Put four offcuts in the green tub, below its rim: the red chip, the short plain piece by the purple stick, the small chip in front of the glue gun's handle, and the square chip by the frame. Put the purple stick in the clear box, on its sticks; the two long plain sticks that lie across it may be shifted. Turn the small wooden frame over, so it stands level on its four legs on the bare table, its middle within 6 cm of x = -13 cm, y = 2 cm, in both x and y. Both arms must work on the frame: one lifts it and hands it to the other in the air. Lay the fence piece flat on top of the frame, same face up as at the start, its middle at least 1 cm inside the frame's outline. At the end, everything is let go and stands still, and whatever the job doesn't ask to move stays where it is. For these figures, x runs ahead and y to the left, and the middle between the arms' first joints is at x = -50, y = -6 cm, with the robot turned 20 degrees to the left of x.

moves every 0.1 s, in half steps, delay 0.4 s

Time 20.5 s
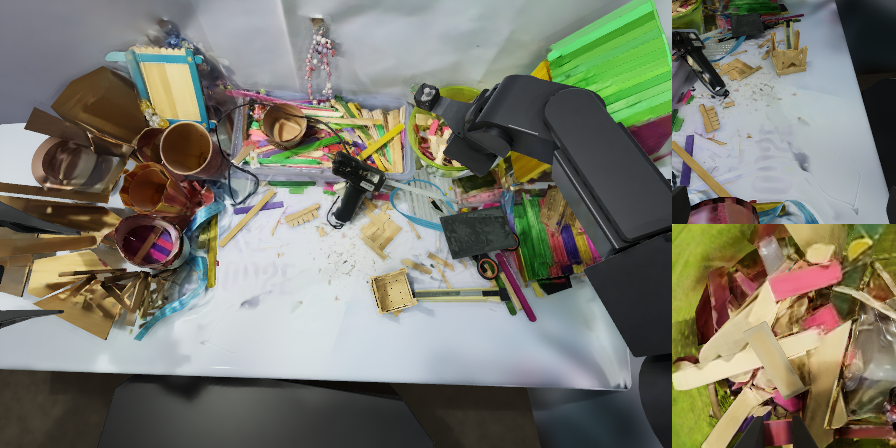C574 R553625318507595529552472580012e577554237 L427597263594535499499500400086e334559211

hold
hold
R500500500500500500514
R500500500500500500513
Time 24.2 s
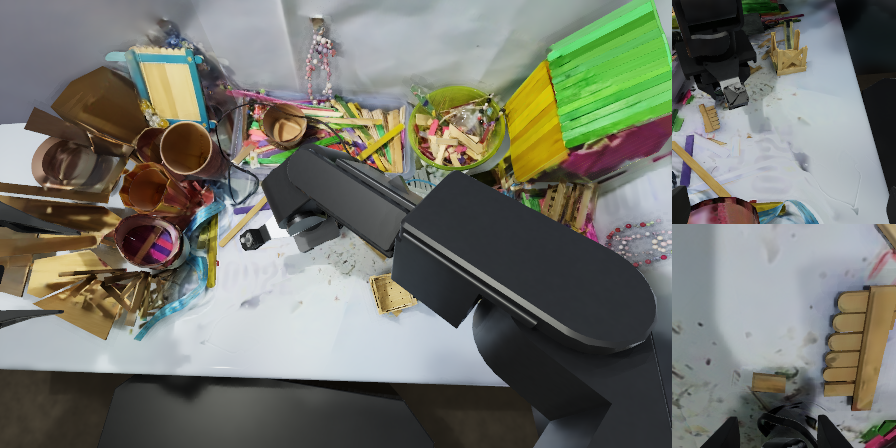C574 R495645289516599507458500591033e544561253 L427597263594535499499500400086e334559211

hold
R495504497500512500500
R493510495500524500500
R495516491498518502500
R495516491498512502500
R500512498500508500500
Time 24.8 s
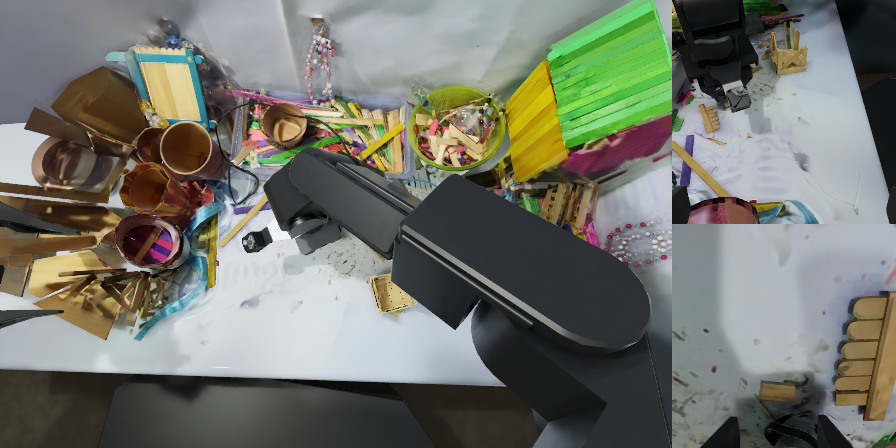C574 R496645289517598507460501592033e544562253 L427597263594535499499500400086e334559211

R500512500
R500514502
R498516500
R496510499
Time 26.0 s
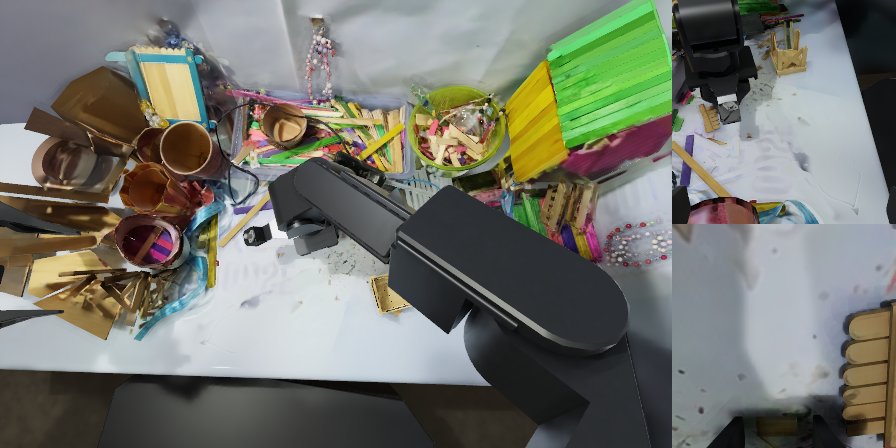C574 R496650289517598505472500596027e543565253 L427597263594535499499500400086e334559211

R497506492498500500494
R497506490498500500494
R497506492498498500494
R497506492498498500494
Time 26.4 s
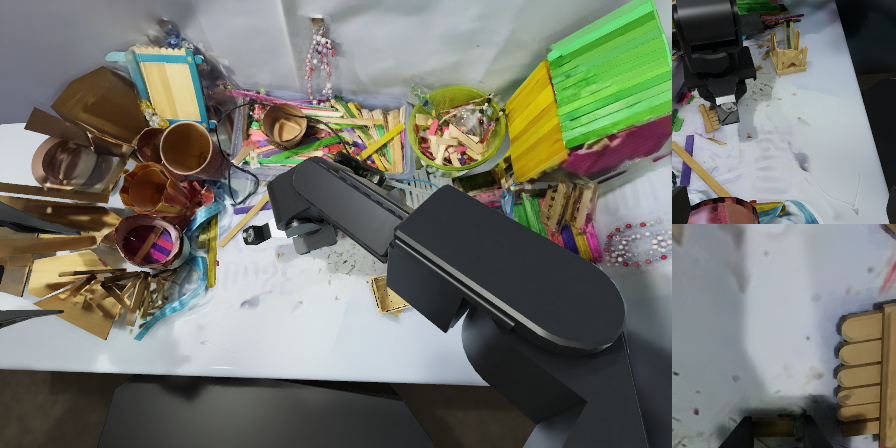C574 R496650289517598505472500596019e543565253 L427597263594535499499500400086e334559211

R497506492498500500495
R497506492498498500495
R497506492498498500507
R497506492
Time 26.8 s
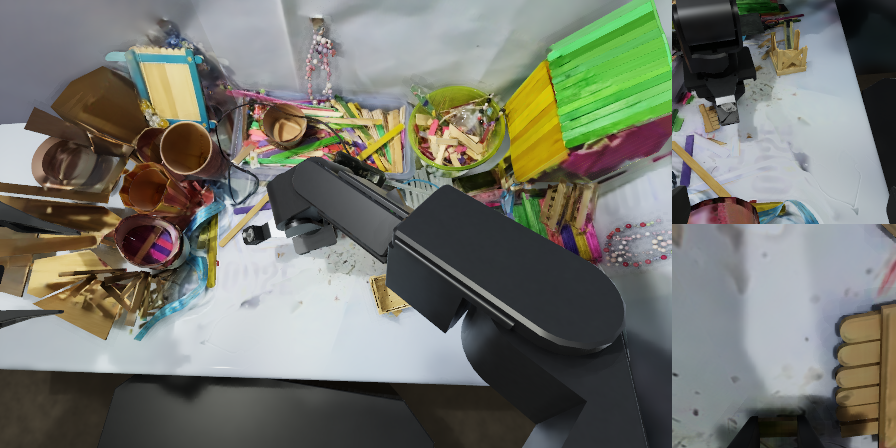C574 R495650289517598505472500596016e543565253 L427597263594535499499500400086e334559211

R497506492
R497506492
R497506492
R497506492
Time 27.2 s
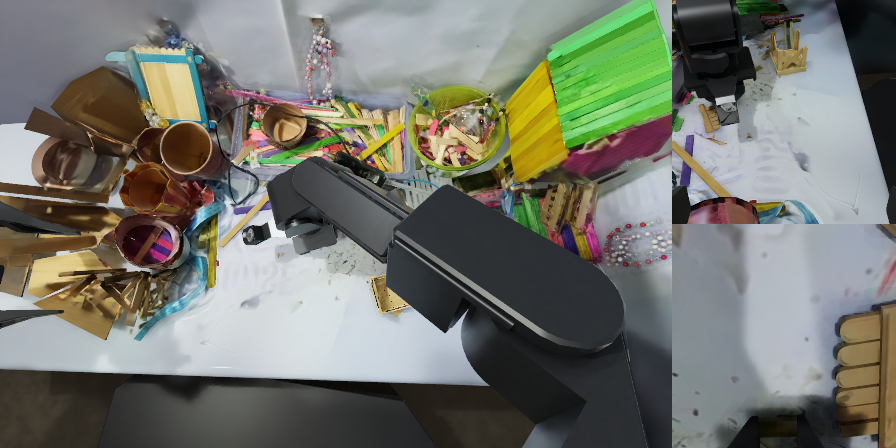C574 R495650289517598505472500596016e543565253 L427597263594535499499500400086e334559211

R497506492
R497506492
R503480493500500502500
R511454494
R542420508507502505500
R586396535515506506500
R613386550517510506500
R608396544517510506500
R596406536515508508500
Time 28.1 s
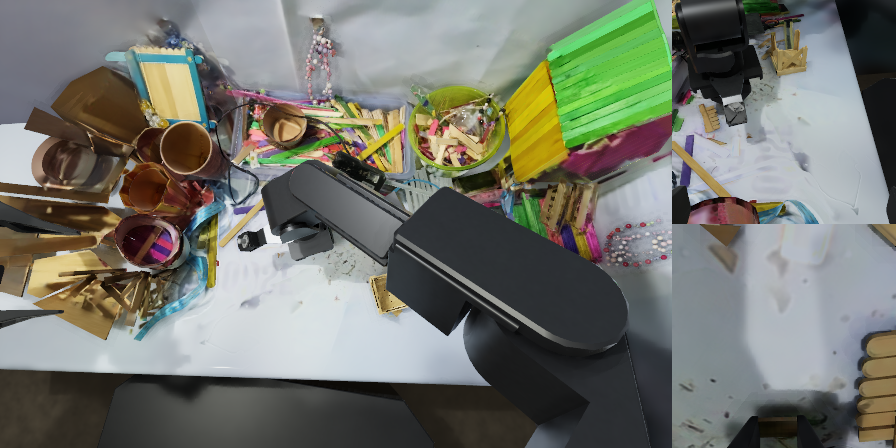C574 R495648286517599503470502595016e545564252 L427597263594535499499500400086e334559211

R600406535515506508500
R610408548519508505500
R613414554519510505500
R611438566519512507500
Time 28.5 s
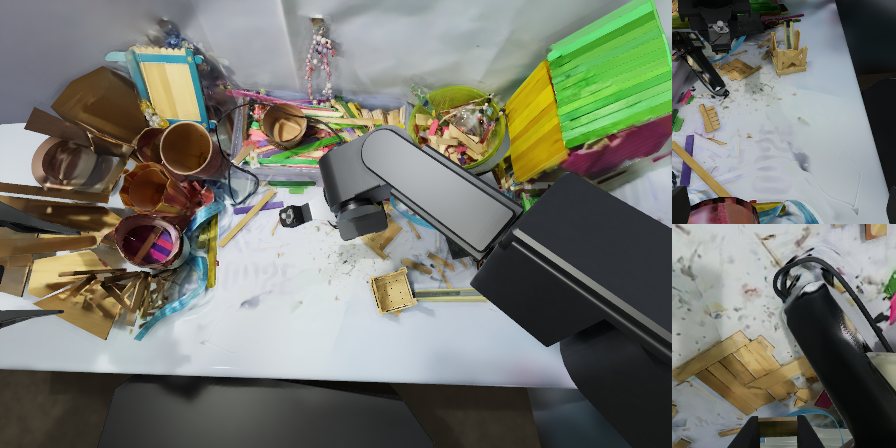C574 R514632292514599510475494597016e562553247 L427597263594535499499500400086e334559211

R618456581521516507500
R612486586517518507500
R607510589515518508500
R577528569509516507500
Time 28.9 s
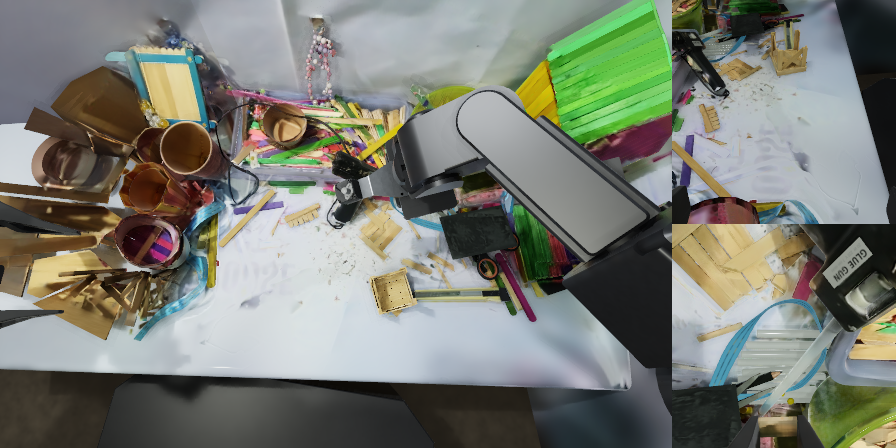C574 R535619301510598520476483596015e574546240 L427597263594535499499500400086e334559211

R542538550505510503500
R512524526
R505504509
R507488507e504504497
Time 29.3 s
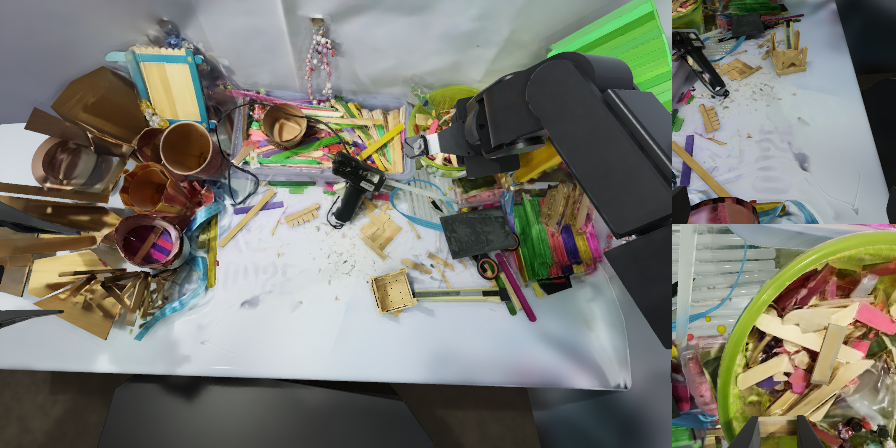C574 R556621317507596529487472595015e574546240 L427597263594535499499500400086e334559211

R507488507e506504497
R501488508
R503488508
R505488507
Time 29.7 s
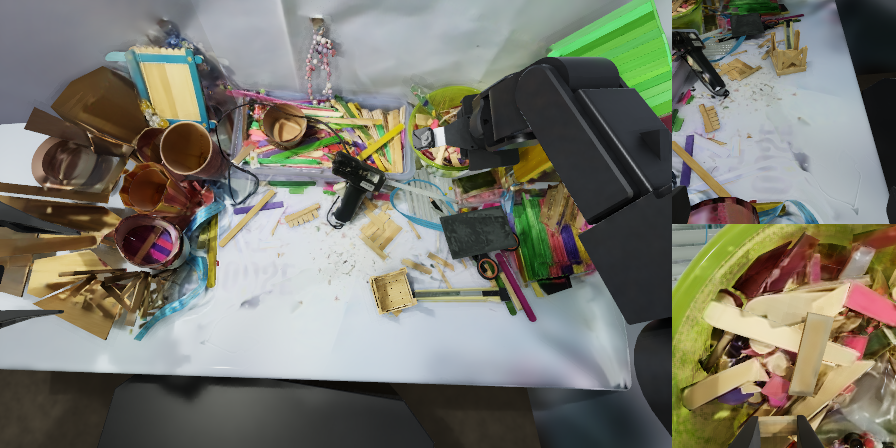C574 R556625319508596528486474595015e571548242 L427597263594535499499500400086e334559211

R505490505
R503490504
R503492504
R502494502
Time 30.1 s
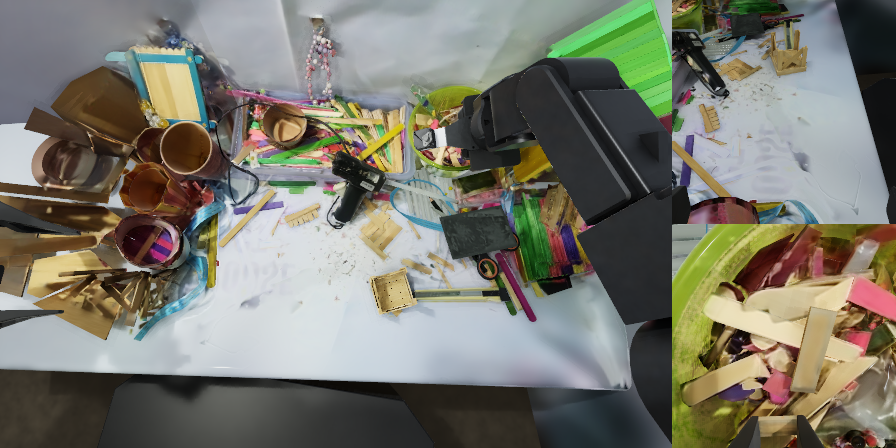C574 R556626319507596528487473595015e571548242 L427597263594535499499500400086e334559211

R500494502
R500496502
R500496502
hold
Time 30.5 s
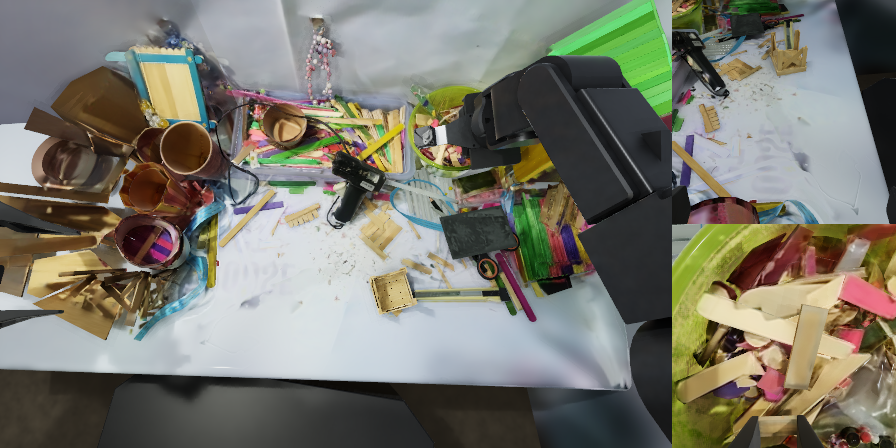C574 R556625319507596529487472595015e571548242 L427597263594535499499500400086e334559211

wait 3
R500500500500500500514
R500500500500500500513
R500500500500500500508
hold
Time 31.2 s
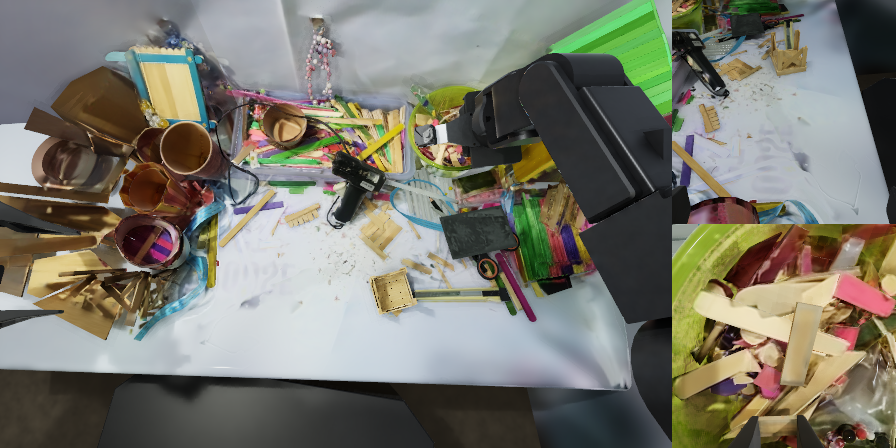C574 R556624320507595529487472595015e571548242 L427597263594535499499500400086e334559211

hold
hold
R497472494
R495446491
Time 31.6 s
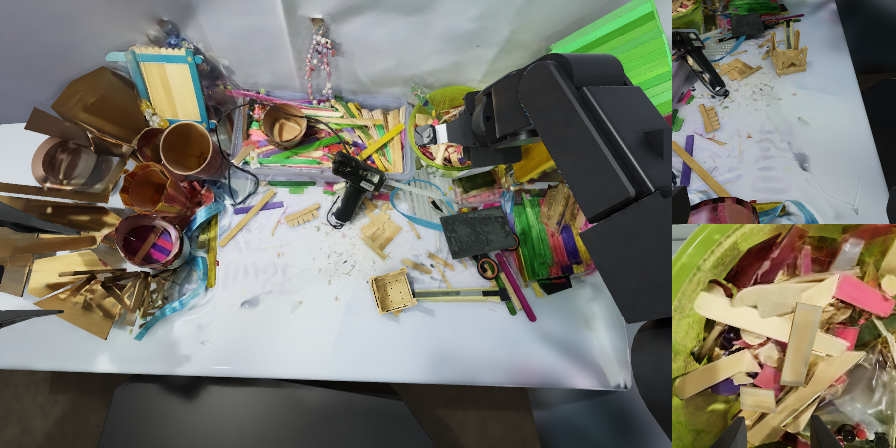C574 R556624320507595529487472595027e571548242 L427597263594535499499500400086e334559211

R477436455496494503500
R467446416488490502500
R461488393484484502540
R452522386484484502540
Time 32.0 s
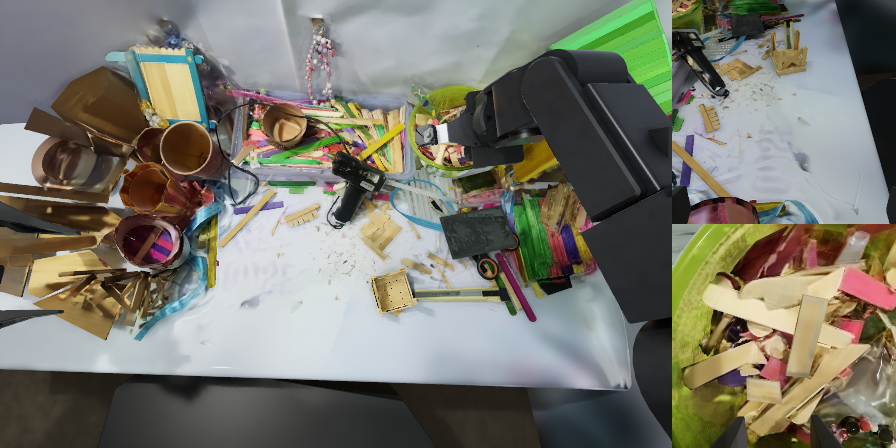C574 R555620319508596528488473596027e574547240 L427597263594535499499500400086e334559211

R449544374480482503540
R454552367478482501521
R456546367480484501509
R456544367480484499500
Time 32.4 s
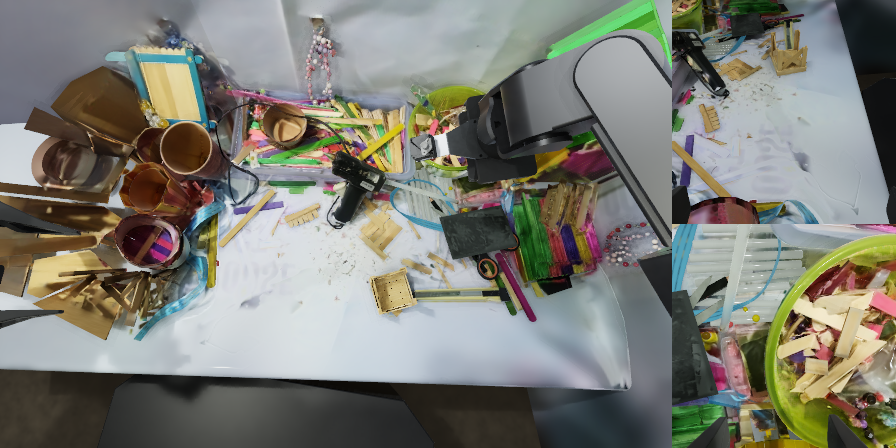C574 R548612302504598521484480597060e582545233 L427597263594535499499500400086e334559211

R456558369478484501500
R457570375478484501500
R477554415482490501500
R493526456490494500500
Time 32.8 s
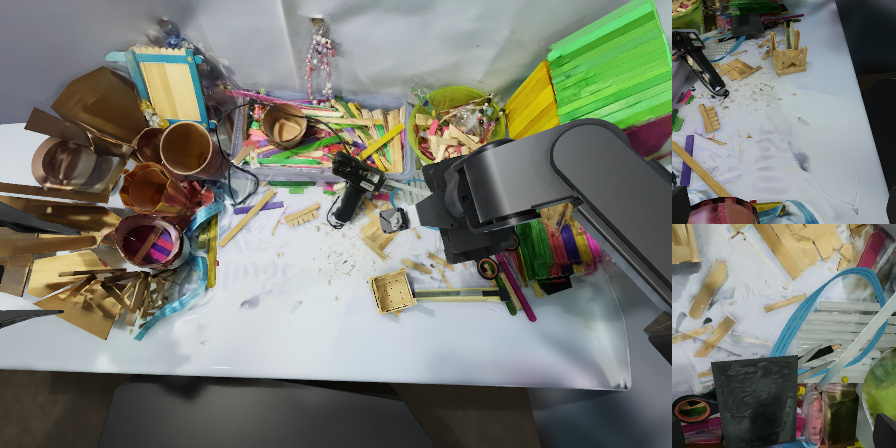C574 R538618279501600509476491597080e587548228 L427597263594535499499500400086e334559211

R504508485
R506506489
R506506489
R506506489
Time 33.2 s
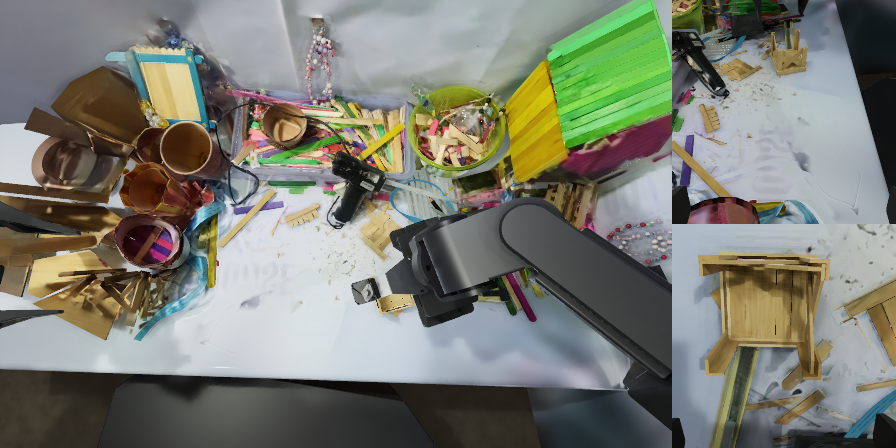C574 R532626265500600501468499595080e588551226 L427597263594535499499500400086e334559211

R504506489
R503504491
R499504494
R499502496
hold
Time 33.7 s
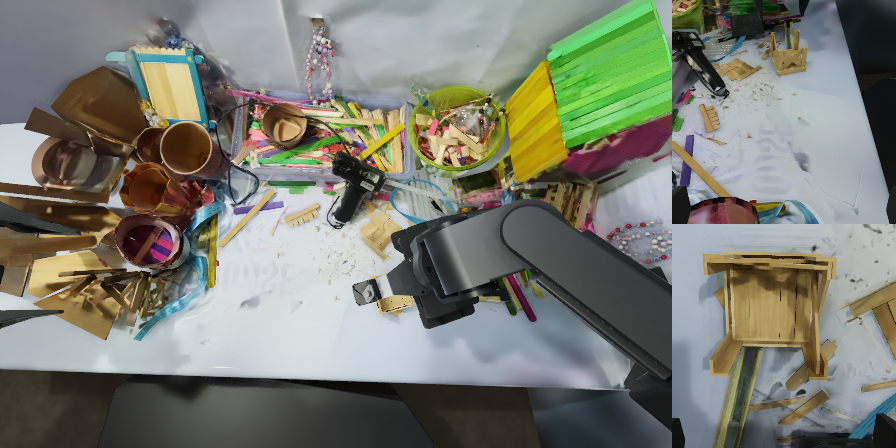C574 R533626264500600500469500595080e588551225 L427597263594535499499500400086e334559211

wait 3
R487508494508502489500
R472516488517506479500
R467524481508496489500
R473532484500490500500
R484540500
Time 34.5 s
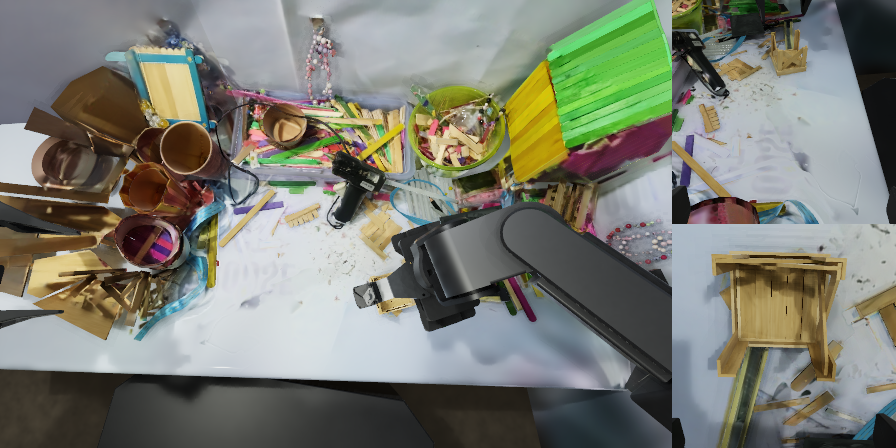C574 R534627265505600503473498596080e588551225 L427597263594535499499500400086e334559211

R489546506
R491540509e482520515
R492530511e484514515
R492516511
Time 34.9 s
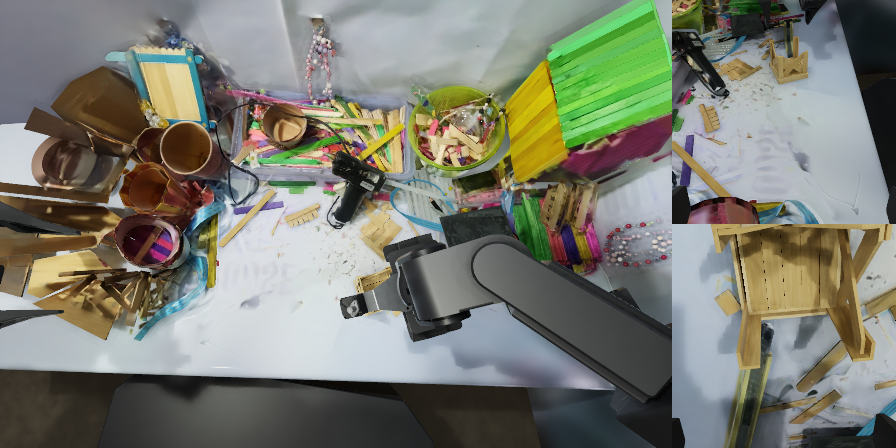C574 R532632261510599508472496596080e588554226 L427597263594535499499500400086e334559211

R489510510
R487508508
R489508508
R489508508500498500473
